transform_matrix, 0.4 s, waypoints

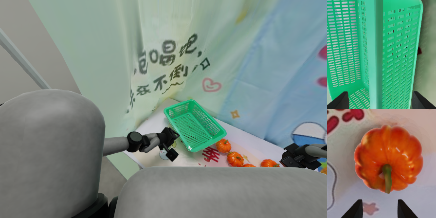R 261 -527 116, -1 1 -100, 93 37 0, 28. L 382 -5 129, 37 -72 -58, -27 52 -81, 51. Base. Camera 66 61 685, 69 0 -72, 0 -100 1
right matrix: -0.373 0.928 -0.007 0.261 0.928 0.373 0.007 -0.527 0.009 -0.003 -1.000 0.116; gripper: 0.028
left matrix: -0.891 -0.266 0.368 0.382 -0.454 0.520 -0.724 -0.005 0.001 -0.812 -0.584 0.129; gripper: 0.051
base: 0.000 0.000 0.000

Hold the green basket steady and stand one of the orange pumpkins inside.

right matrix: -0.365 0.931 0.005 0.271 0.931 0.365 0.004 -0.531 0.002 0.006 -1.000 0.091
left matrix: -0.891 -0.266 0.368 0.395 -0.454 0.520 -0.723 -0.024 0.001 -0.812 -0.584 0.118
